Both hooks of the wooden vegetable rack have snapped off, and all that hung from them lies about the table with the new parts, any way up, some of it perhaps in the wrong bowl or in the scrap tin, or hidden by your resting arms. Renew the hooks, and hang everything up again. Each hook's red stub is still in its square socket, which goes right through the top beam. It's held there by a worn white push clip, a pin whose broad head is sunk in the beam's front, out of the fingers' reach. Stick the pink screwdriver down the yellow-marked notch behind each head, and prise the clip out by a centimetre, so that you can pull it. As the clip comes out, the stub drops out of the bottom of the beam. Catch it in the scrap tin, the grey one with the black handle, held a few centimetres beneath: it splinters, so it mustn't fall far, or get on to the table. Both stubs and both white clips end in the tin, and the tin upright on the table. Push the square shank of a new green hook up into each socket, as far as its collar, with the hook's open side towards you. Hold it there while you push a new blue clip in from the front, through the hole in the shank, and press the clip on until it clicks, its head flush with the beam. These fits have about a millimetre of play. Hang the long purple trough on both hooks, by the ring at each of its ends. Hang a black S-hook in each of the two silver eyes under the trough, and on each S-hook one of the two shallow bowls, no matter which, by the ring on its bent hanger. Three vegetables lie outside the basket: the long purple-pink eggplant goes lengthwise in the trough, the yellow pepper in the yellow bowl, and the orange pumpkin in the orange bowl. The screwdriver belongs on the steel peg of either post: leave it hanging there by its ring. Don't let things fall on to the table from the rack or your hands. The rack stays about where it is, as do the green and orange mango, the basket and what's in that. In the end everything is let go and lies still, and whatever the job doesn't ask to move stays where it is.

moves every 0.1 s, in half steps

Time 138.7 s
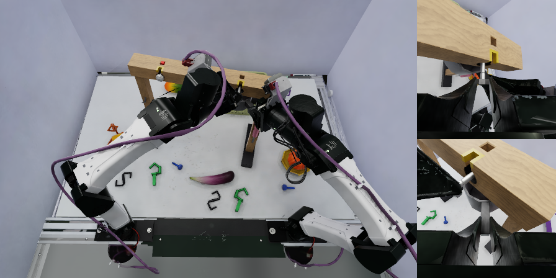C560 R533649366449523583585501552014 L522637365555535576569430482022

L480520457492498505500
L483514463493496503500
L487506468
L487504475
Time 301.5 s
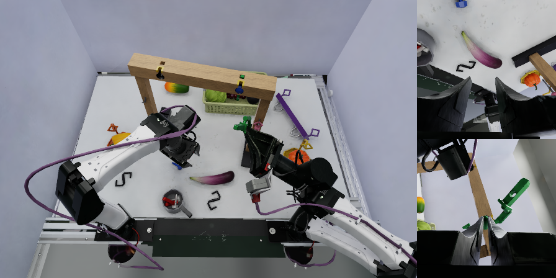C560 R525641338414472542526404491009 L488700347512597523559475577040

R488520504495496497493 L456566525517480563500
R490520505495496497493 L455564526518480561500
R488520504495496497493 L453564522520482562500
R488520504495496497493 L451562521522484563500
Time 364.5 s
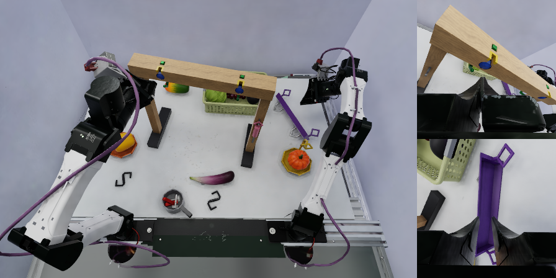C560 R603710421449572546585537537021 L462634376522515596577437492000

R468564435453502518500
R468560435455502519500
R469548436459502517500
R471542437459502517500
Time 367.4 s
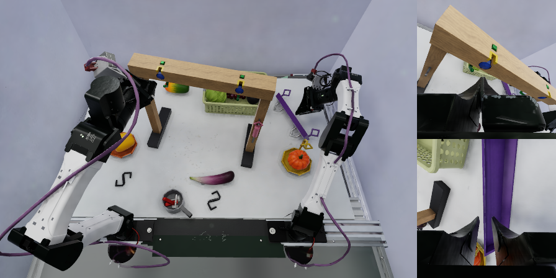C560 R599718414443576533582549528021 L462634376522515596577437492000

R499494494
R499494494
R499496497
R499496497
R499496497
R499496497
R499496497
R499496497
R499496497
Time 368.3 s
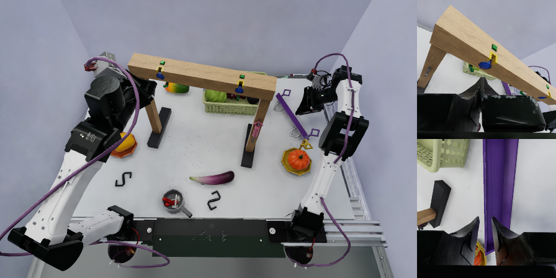C560 R599718413443576532582550528021 L462634376522515596577437492000

R491506506499500502500
R485514517501500503500
R480520521
R482520522
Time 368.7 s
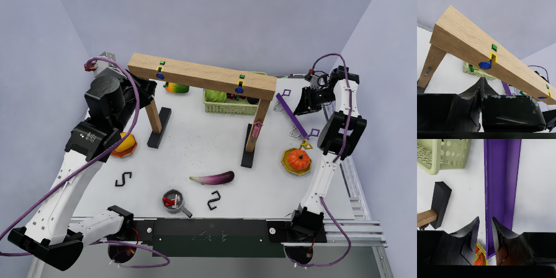C560 R597720414442576531582551527021 L462634376522515596577437492000

R487516520
R491510518506500501500
R495510516
R493514512
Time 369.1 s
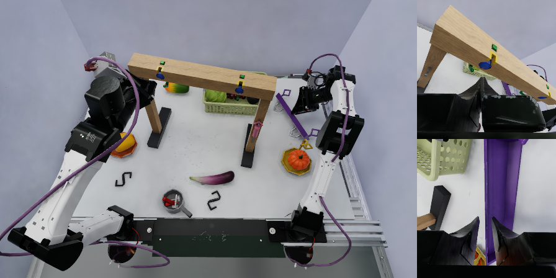C560 R596721416443575532582550528021 L462634376522515596577437492000

R489518510
R487520506
R486520503
R489518503
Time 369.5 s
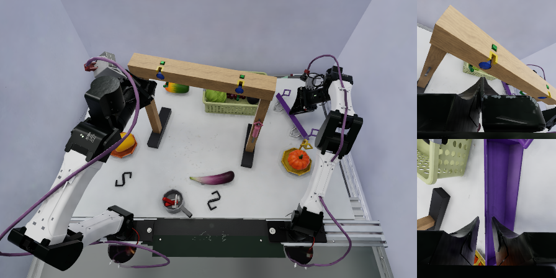C560 R594723417443575532582550528021 L462634376522515596577437492000

R494512501
R498504503
R499504502
R497504501
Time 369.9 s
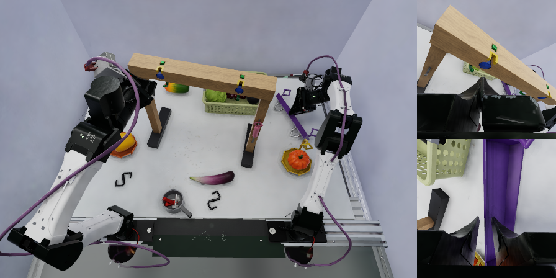C560 R594724417443575532582550528021 L462634376522515596577437492000

R497504501
hold
hold
hold
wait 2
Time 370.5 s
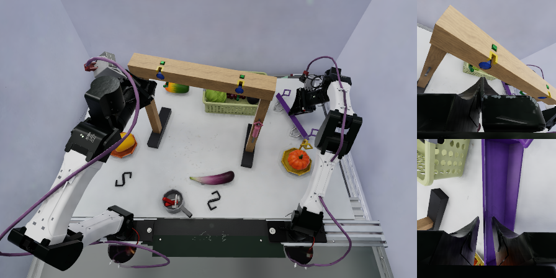C560 R594724417443575532582550528021 L462634376522515596577437492000

hold
R497494501
R497492501
R497492501
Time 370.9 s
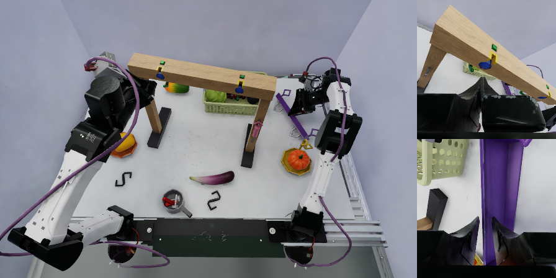C560 R594725417443575532582550528021 L462634376522515596577437492000

R497492501
R497492501
R497492501
R498490499
R498490499
R498490499
R497490501500498500479
R498490499500498500479
R498490499500498500488
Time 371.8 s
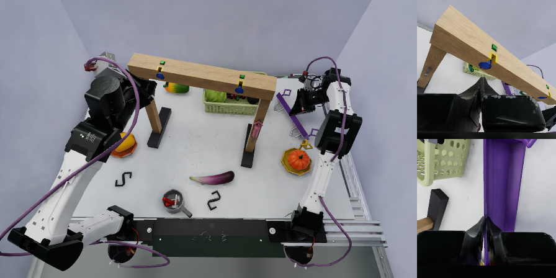C560 R593725417442575532581551528004 L462634376522515596577437492000

R501494498
R500494500
R500494500
R500474496498500499498
R499452490496500500498
R501438494498500499498
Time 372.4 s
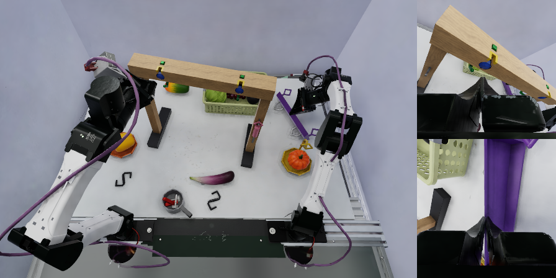C560 R593721417442575532581551528003 L462634376522515596577437492000

R503432502502500497498
R503458499
R501482494
R500508488492500502498
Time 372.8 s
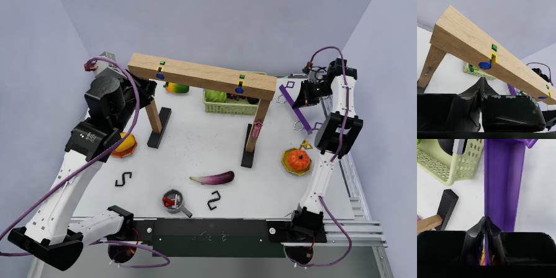C560 R594714418443574534582549530003 L462634376522515596577437492000

R502520489492500502498
R501518494493500500498
R501516494
R503514495
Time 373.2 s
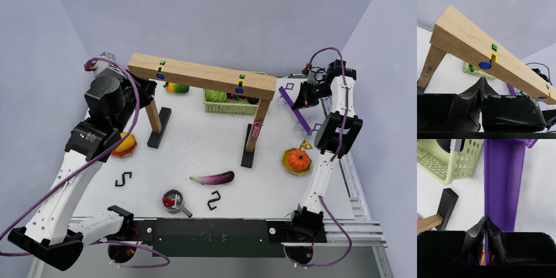C560 R594715418442575533582550529003 L462634376522515596577437492000

R502512497
R502510497
R503510495
R502506497
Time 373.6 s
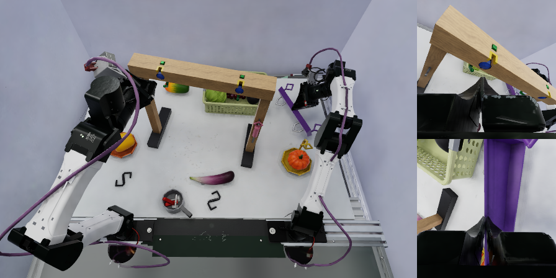C560 R594716418442575533581551529003 L462634376522515596577437492000

R502506497
R502506497
R503506495
R503506495
R503506495
R502506497
R503506495
R502506497
R502504497
R502504497
R496480483498500492498 L478486505496492502500
R489454469500498486498 L457474513493486503500
R488450466499498483498 L455474512493484503500
R478400456508496476498 L433462512492478505500
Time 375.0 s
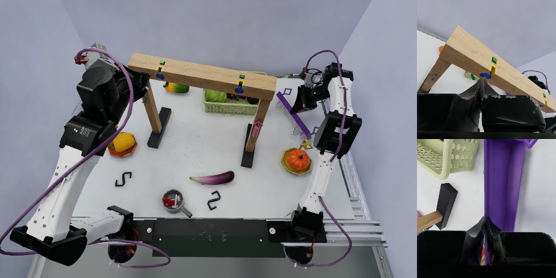C560 R592717414444578528583550527003 L458628378516514598577437496000

R471364441514496471498 L421458509491474504500
R469360429514496471498 L422456512491474504500
R472370428514496471498 L436468507493480503500
R479392432511498474498 L458488502492486502500
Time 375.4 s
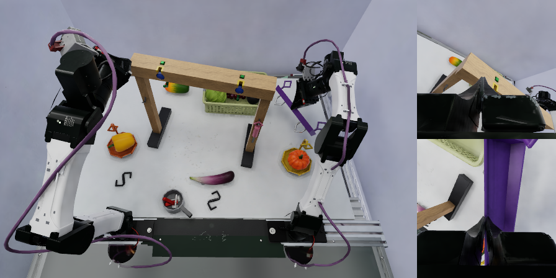C560 R585698405452582532586537534003 L447618381505513599577436505000

R492436448506500480498 L473504502491492504500
R496450443503502480498 L471496505493490503500
R494448437503500480498 L469490504494490501500
R489434427507500478498 L465478504497488501500
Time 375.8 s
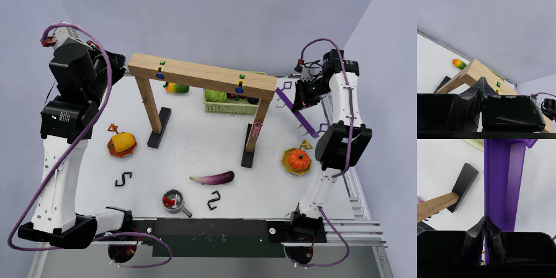C560 R583692397457585531588532535003 L443615382500513599577436509000

R491432443510500480498 L470486503497490501500
R492430438513500480498 L482498498497494501500
R496436431510500480498 L492512497494498501500
R496444420507500478498 L494514499494498501500
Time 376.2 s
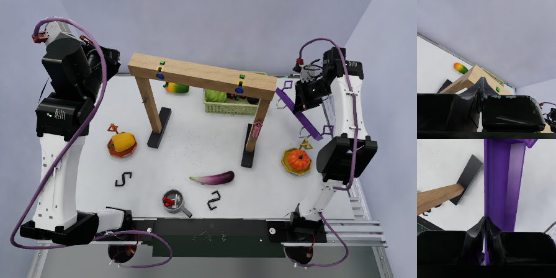C560 R580683388463586534589524538003 L441612382497512599576436510000

R498452435507500481498 L494514499494498501500
R498450432510498480498 L495514497494498501500
R498454428510498480498 L494514499494498501500
R497454418510498480498 L494512499494498501500
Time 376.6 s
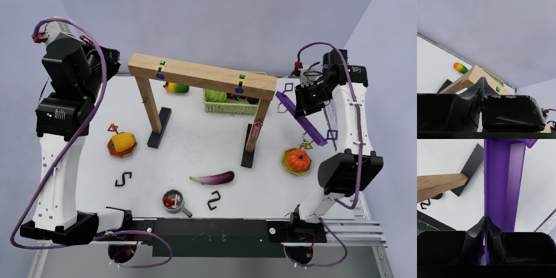C560 R577677378467588536590517541003 L441612382497512599576436510000

R499460433509498482498 L494514499494498501500
R500458432512496481498 L494514499494498501500
R500464429512496481498 L495512497494498501500
R495468417510494480498 L495512497494498501500
